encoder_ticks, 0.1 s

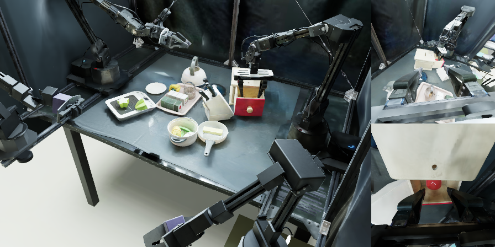R joints -23 -6 37 0 59 43, 104 -213 86, 0 -2 -100, 41 -91 2, 56. L joints 18 -23 58 3 -25 -18, 117 90 241, 27 -95 -18, -91 -31 28, 59. Camera -948 -481 799, 68 37 -63, 48 -88 0
1784,1977,2472,2045,2723,2540,56,2256,1784,2707,2086,1761,1839,59

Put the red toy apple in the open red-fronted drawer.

1786,1918,2383,2046,2863,2541,56,2256,1784,2707,2086,1761,1839,59
